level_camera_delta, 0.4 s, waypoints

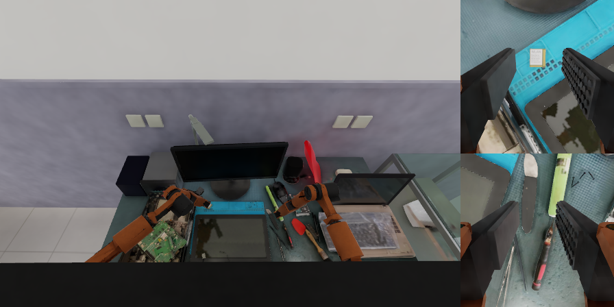R 237 910 381, -8 98 19, 91 0 41, 33. L -129 905 447, 23 91 36, 83 0 -56, 41. Base. Camera 1009, 0 77 64, 100 0 0

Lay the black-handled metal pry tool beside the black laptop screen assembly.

R482573504478502491501 L508574515501501500499 B500500500
